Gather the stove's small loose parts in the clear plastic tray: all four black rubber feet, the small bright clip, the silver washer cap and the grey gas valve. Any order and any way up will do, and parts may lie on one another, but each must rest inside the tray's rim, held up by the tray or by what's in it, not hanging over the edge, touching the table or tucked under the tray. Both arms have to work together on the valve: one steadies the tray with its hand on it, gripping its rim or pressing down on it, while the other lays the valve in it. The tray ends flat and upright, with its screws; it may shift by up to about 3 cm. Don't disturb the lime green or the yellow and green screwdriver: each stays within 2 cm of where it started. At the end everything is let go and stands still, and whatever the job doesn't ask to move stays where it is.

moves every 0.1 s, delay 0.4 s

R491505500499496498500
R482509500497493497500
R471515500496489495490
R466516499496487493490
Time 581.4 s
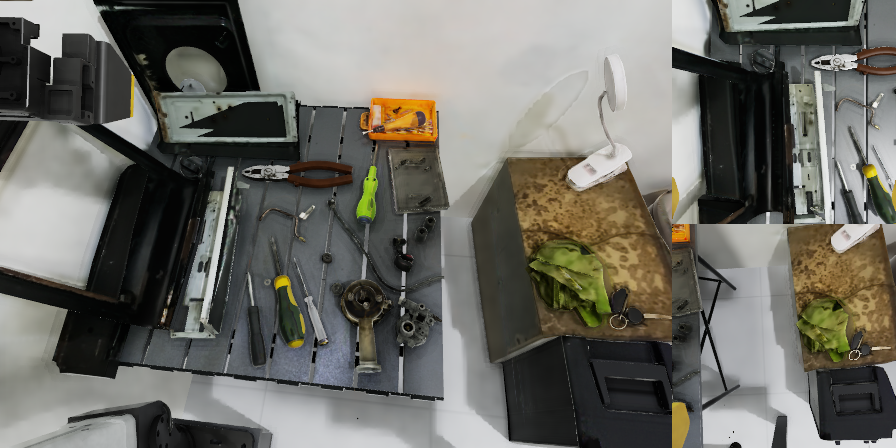C562 R576557300506588548599500487094 L437558316505588548600499492094

R472513497497489493495
R473513497497490493492
R471514497498489493492
R473514497498489494500
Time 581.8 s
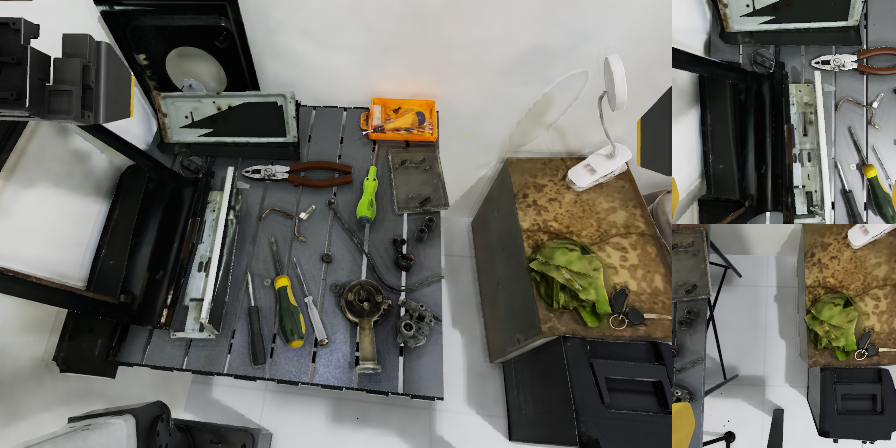C562 R569562301503590544600497498087 L437558316505588548600499492094

R472514497498489494493
R470514498498488494493
R472514499498489494500
R472516500497489494493
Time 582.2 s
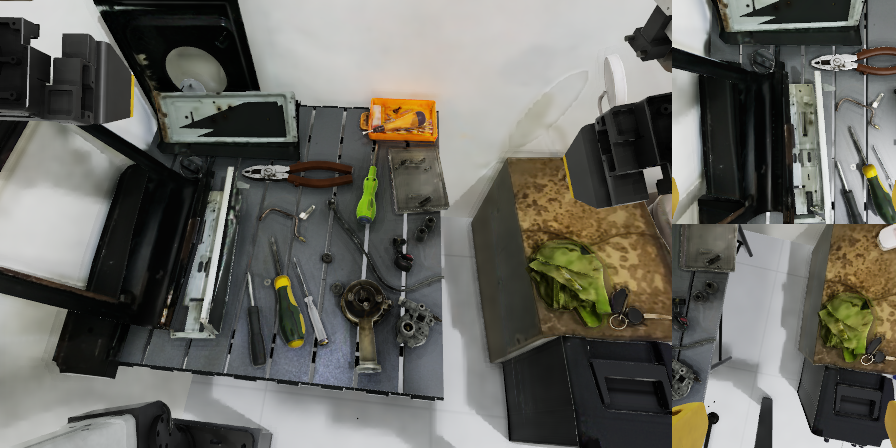C562 R559567301502591540599492513077 L437558316505588548600499492094

R470519501496488494493
R472519501496489495500
R471519500496488495492
R469520500496487494492
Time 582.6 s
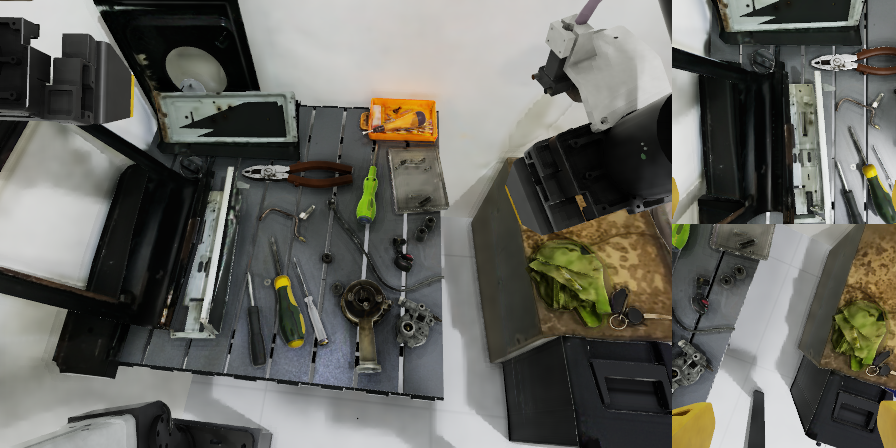C562 R546572301501593537594487531068 L437558316505588548600499492094

R471518500496488495500
R470520500496487495493
R468520501496485495493
R470518500496486495500
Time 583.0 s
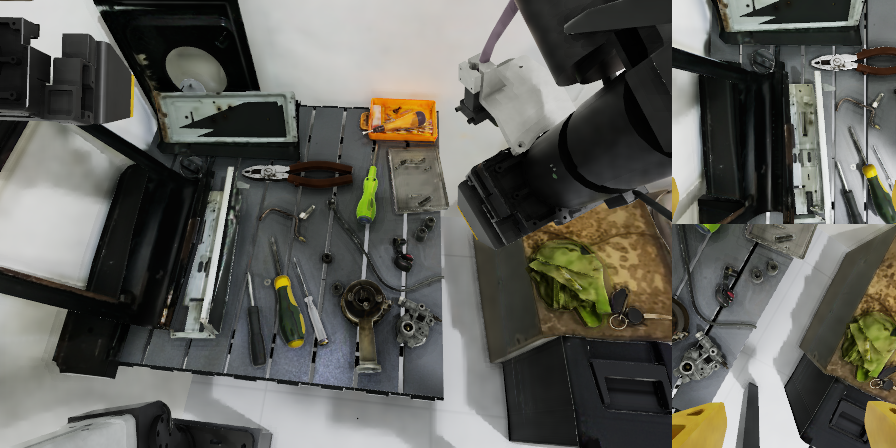C562 R536578301500594533587484546058 L437558316505588548600499492094

R469519500496485495493
R466518501497484496493
R469515502498484497500
R467514502498484497492
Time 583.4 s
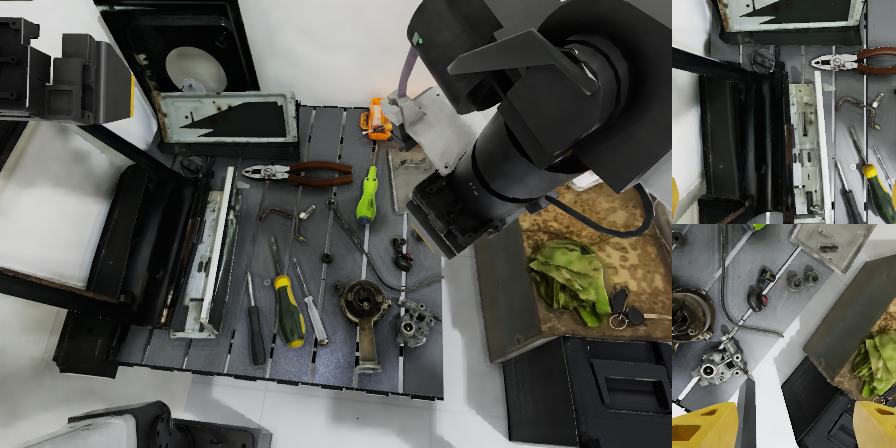C562 R524584301499596528579484559049 L437558316505588548600499492094

R464513503498482498492
R464510503499483499500
R463511503498483500493
R460511503498482501493
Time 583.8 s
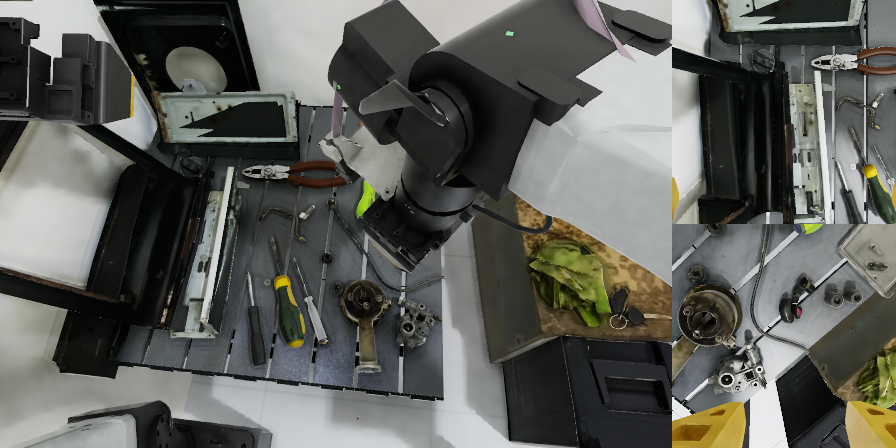C562 R515592301500598522568484572041 L437558316505588548600499492094

R462510503498483501500
R460513500497482501500
R458513501497481502500
R460511501497482502500
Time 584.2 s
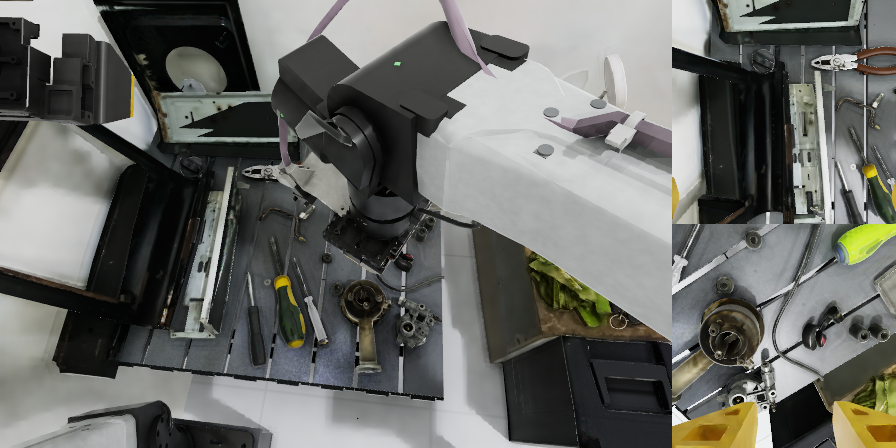C562 R505598301500598519554484582030 L437558316505588548600499492094

R461514500497482502500
R460516500497481502500
R463515499497482502500
R463519498496481502500
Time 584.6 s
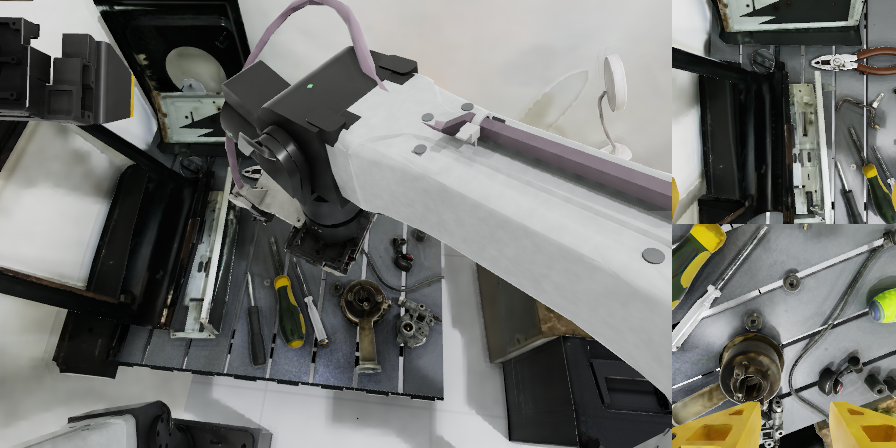C562 R493604302499599515539487591029 L437558316505588548600499492094

R461520499496480503500
R463519499497482504500
R467519498497485503500
R472516498498489503500
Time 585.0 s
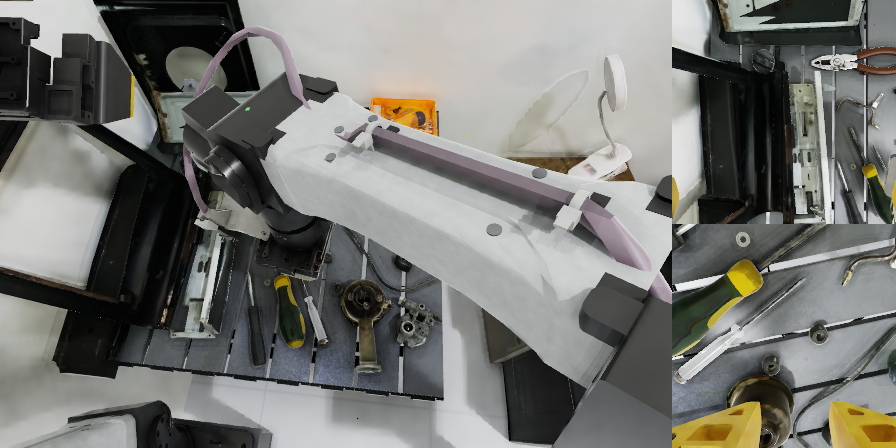C562 R483610302498599511523490597029 L437558316505588548600499492094

R473514499499492503500
R477512498498494503500
R480510498498495503500
R482508498499496503500
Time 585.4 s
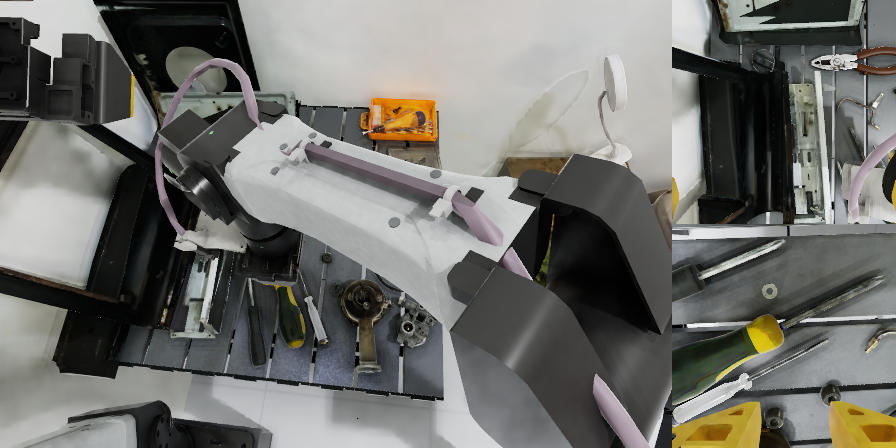C562 R475617302497600507510493599029 L437558316505588548600499492094

R483506498499497503500
R484505498499497503500
R485505498499498503500
R485506499500498502500
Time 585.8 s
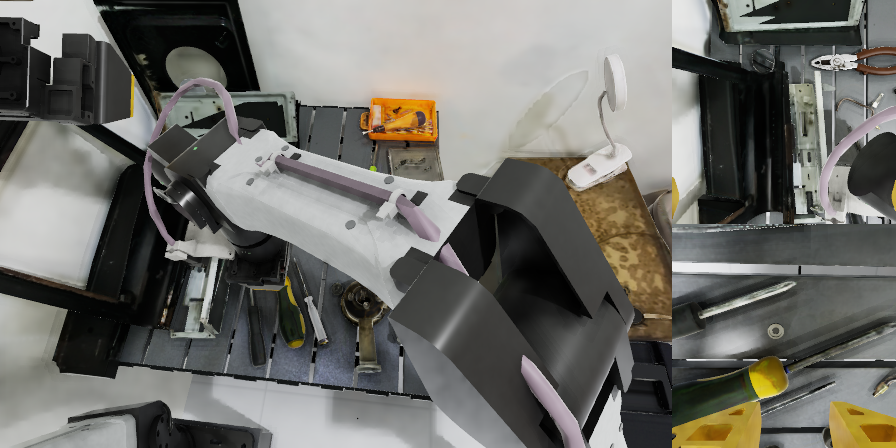C562 R470623303496600506504494600029 L437558316505588548600499492094

R485506498
R487504498
R490501499
R491499500
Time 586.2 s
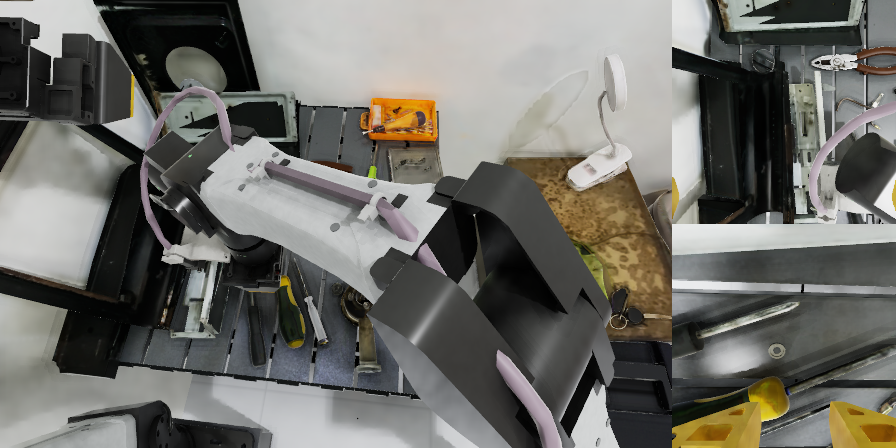C562 R468625303495600506503494600029 L437558316505588548600499492094

R491499500
R492499500
R492499500
R493499499
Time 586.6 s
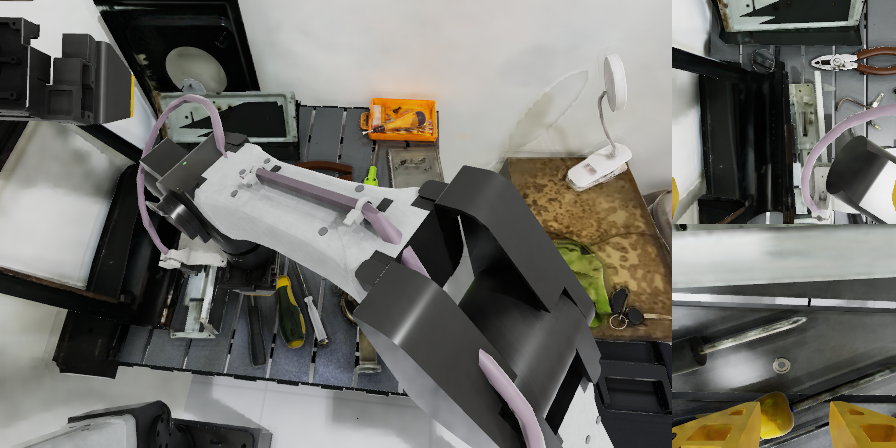C562 R466627302495600506502494600029 L437558316505588548600499492094

R495500499
R497500498
hold
hold
hold
